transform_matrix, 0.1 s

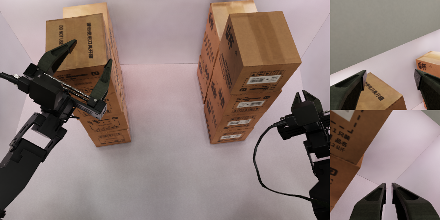R 356 -340 358, 97 -6 -24, 9 -83 55, 7. L 344 141 539, 89 -44 8, -41 -88 -25, 69. Camera 11 1 985, 44 0 -90, 0 -100 0
right matrix: 0.232 0.087 0.969 0.356 0.557 -0.828 -0.059 -0.340 0.797 0.554 -0.240 0.358; gripper: 0.007
left matrix: -0.179 -0.409 0.895 0.344 -0.195 -0.877 -0.440 0.141 0.964 -0.254 0.077 0.539; gripper: 0.069

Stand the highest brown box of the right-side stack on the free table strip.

right matrix: 0.073 0.086 0.994 0.379 0.641 -0.768 0.020 -0.350 0.764 0.635 -0.111 0.382; gripper: 0.006
left matrix: -0.297 -0.530 0.795 0.359 -0.185 -0.785 -0.592 0.095 0.937 -0.322 0.135 0.549
